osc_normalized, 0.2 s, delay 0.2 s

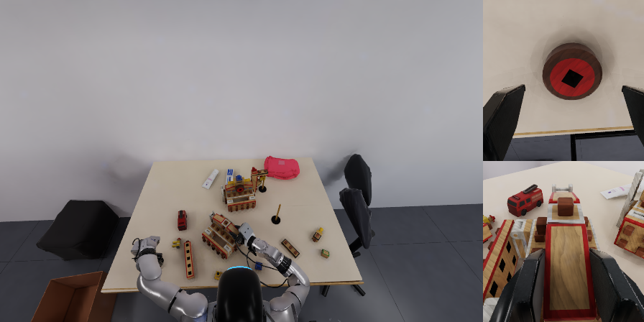R 331 33 134, 58 78 -24, 80 -60 0, 31. L 206 400 42, -2 0 -100, -7 -100 0, 76. Camera -61 -8 1004, 70 1 -72, 2 -100 1

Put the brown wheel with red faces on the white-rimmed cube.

[0.000, 0.000, 0.000, 0.000, 0.000, 0.000, 1.00, -0.002, -0.001, -0.038, 0.000, 0.000, 0.000, -0.89]
